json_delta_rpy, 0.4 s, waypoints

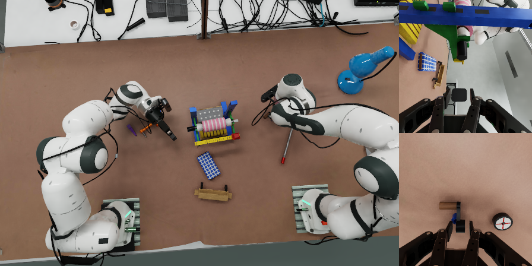R 465 -366 39, -22 -14 -97, 55 -83 -1, 38. L 370 190 167, -80 -60 6, 4 3 100, 45. Camera 237 72 1203, 14 -1 -99, -7 -100 0

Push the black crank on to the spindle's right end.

{"right": {"position": {"x": 0.0, "y": 0.0, "z": 0.1}, "rotation": {"roll": 0.0, "pitch": 0.0, "yaw": 0.1}, "grip": 0.00}, "left": {"position": {"x": -0.1, "y": 0.0, "z": -0.3}, "rotation": {"roll": 0.0, "pitch": 0.1, "yaw": 0.0}}}
